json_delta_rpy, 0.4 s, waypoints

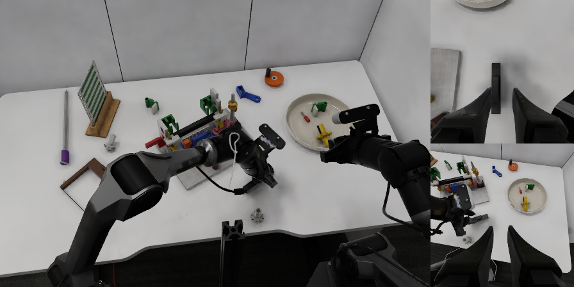R 195 -270 299, 68 15 -71, 20 -98 -2, 19. L 263 -138 85, 18 -35 -92, -86 -51 3, 27. Camera -291 43 1039, 57 -6 -82, -10 -99 0

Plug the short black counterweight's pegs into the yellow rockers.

{"right": {"position": {"x": 0.5, "y": 0.1, "z": 0.5}, "rotation": {"roll": 0.1, "pitch": -0.2, "yaw": 0.0}}, "left": {"position": {"x": 5.8, "y": 15.6, "z": -1.0}, "rotation": {"roll": 4.2, "pitch": -0.1, "yaw": 1.2}}}
